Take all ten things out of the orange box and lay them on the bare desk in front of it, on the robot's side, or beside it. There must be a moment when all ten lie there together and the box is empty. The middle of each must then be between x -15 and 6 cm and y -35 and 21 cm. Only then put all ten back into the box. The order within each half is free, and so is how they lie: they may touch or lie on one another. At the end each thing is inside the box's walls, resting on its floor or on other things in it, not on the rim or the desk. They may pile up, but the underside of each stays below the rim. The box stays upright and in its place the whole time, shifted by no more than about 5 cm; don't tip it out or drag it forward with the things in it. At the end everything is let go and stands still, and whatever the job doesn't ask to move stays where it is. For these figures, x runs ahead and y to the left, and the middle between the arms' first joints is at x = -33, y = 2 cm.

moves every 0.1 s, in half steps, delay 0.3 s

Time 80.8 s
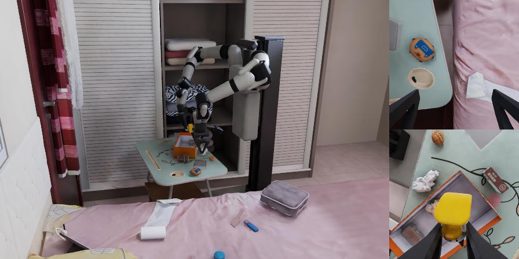C519 R487665715527595485430508429025e501573794 L506664640500600500522500403078e571564632

R506584400497452497490e466612408
R518582402500456496490e482612407
R529574413500462494490e495602412
R535562425500468494490e506586423
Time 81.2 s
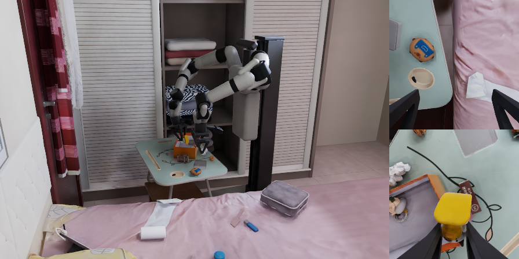C519 R481678701529595492452507412025e493587782 L506664640500600500522500403078e571564632

R532548444501476496490e510564440
R525528462500486496490e508540462
R514510480499494497490e505516482
R504500491
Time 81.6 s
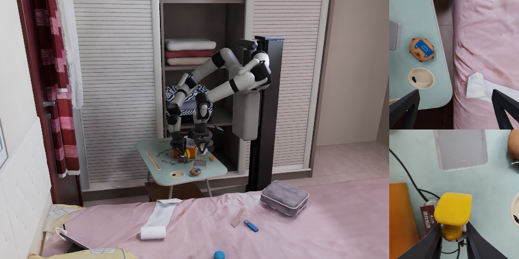C519 R485693686531595503477510403025e492606766 L506664640500600500522500403078e571564632

hold
R501498496
R501498496
R501498496
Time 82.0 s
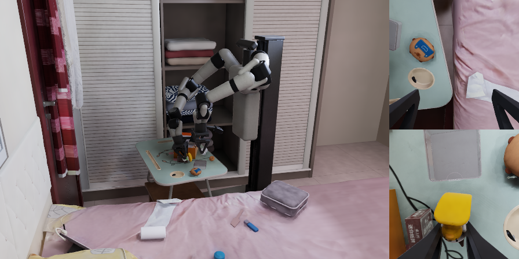C519 R486694683532595503480510402025e492609763 L506664640500600500522500403078e571564632

R501500496
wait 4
R500512500
R500524500
R504520500
R506518496
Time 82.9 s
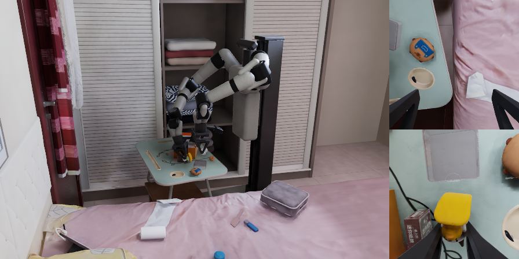C519 R486694683532595503480510403025e492610762 L506664640500600500522500403078e571564632

R502522494
R503526497
R503520497
R502512494
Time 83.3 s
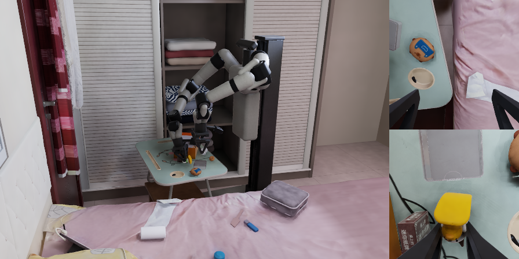C519 R486699684532595504480511403025e493612761 L506664640500600500522500403078e571564632

R502504494496500499520
R501500496498500499520
R501482496498500499517
R501466496
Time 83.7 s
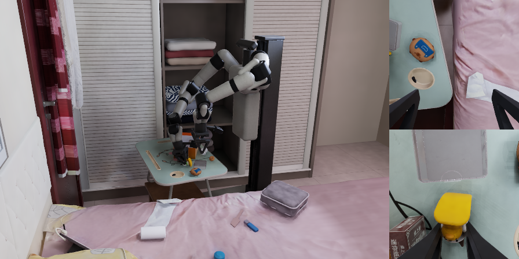C519 R486702684532595504480511403025e494613760 L506664640500600500522500403078e571564632

R501436503
R495416513
R501416549497498503507
R509426583494494504507
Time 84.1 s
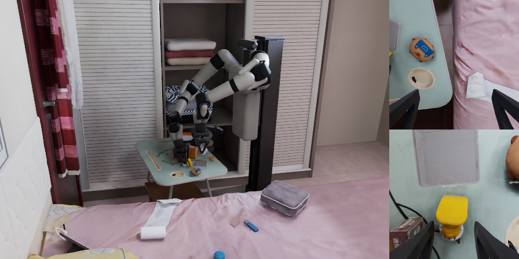C519 R488696682533594502480509402043e493610764 L506664640500600500522500403078e571564632

R509440606495496502510
R505440605495498502507
R509436600492496503510
R514434597493494502507
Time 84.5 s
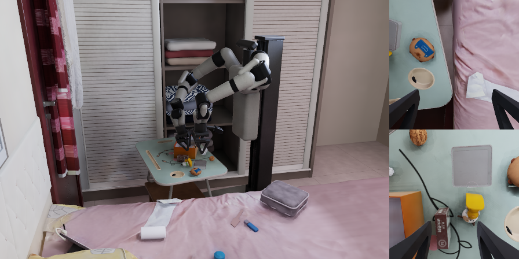C519 R490681692532595500484506401050e492600775 L506664640500600500522500403078e571564632

R506462562
R498488523
R503498497
R505500498
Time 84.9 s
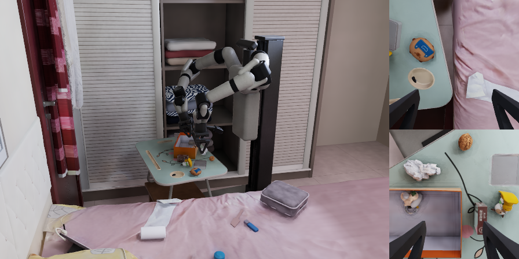C519 R492670711530595498488502401061e496587793 L506664640500600500522500403078e571564632

R505500498
R504500500
hold
hold
hold
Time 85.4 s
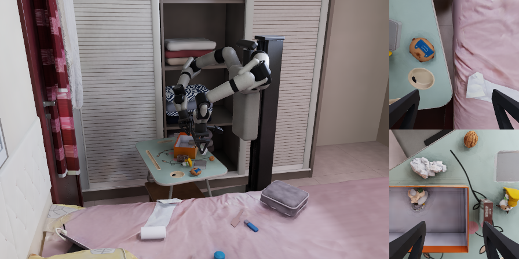C519 R492669712530595498487502401061e497585795 L506664640500600500522500403078e571564632

hold
R499534521497500501500e505506510
R503606576497500503500e517522528
R520664638502500501500e528534545
R535644639506500496500e527530540
R523562569e514512520
R496504505
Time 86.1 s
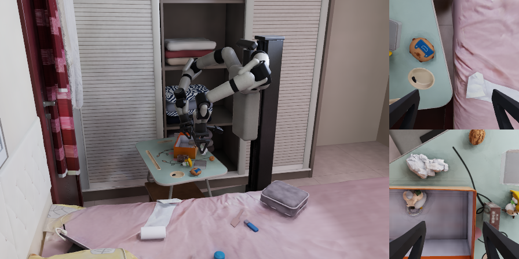C519 R493681720529596494489497401061e499587797 L506664640500600500522500403078e571564632

R486492491
R493496495
R494498498
R497498497
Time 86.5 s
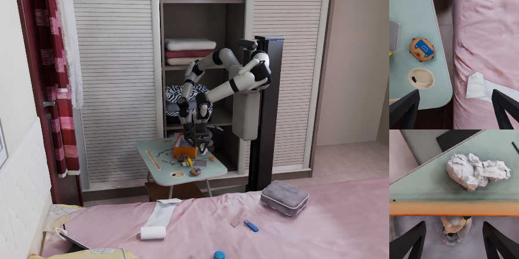C519 R498695734531595497488500401061e502590802 L506664640500600500522500403078e571564632

R496498499
R496498499
hold
hold
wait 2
